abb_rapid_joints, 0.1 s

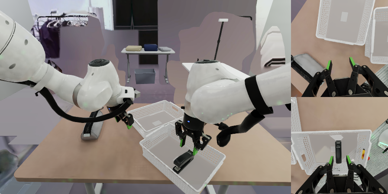R joints 21 -24 24 -149 14 127 86, 280 -121 102, 0 0 -100, -75 -66 0, 52. L joints -23 -15 -8 -149 1 154 11, 436 154 105, 29 -15 -95, -63 -77 -8, 71. Camera -155 61 545, 89 -2 -45, -2 -100 1
T_ROB_R: MoveAbsJ [21.3,-24.3,24.5,-149.2,13.7,126.7,85.8], vmax, fine, tool0;
T_ROB_R: g_MoveTo 52.0;
T_ROB_L: MoveAbsJ [-22.8,-14.6,-8.1,-148.8,0.8,153.8,10.6], vmax, fine, tool0;
T_ROB_L: g_MoveTo 70.9;

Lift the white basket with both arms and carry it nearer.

T_ROB_R: MoveAbsJ [21.8,-27.3,23.4,-150.4,14.3,124.5,84.7], vmax, fine, tool0;
T_ROB_R: g_MoveTo 51.9;
T_ROB_L: MoveAbsJ [-23.6,-13.3,-9.0,-146.0,0.7,149.3,9.8], vmax, fine, tool0;
T_ROB_L: g_MoveTo 60.7;
